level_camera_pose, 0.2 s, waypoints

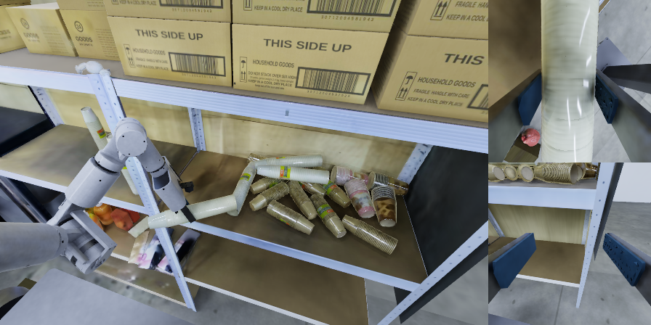R 408 713 126, 14 27 95, 99 0 -14, 77. L -175 587 470, 31 95 -2, 38 -15 -91, 45. Base. Head 17 39. Camera 684, 0 63 78, 100 0 0
R602678282514527595599500486077 L456647368531595498538485409045 B500500500 E500500

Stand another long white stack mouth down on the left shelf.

R602678281514527595599499486076 L448650359521597487524482405039
